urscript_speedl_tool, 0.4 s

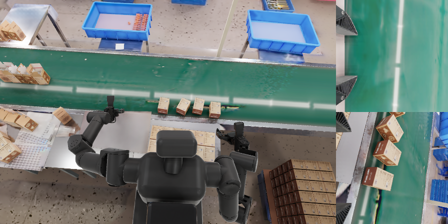R 381 1135 537, -17 58 80, 98 0 20, 108. L -372 1334 770, 2 78 62, 100 -1 -1, 71. Camera 1343, 1 87 49, 100 -1 0

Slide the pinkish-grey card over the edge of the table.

speedl(in_tool([0.000, 0.000, 0.000, 0.00, 0.00, 0.00]), a=5) # right
rq_move(0) # right
speedl(in_tool([-0.048, -0.010, -0.037, 0.02, 0.00, -0.01]), a=5) # left
rq_move(90) # left
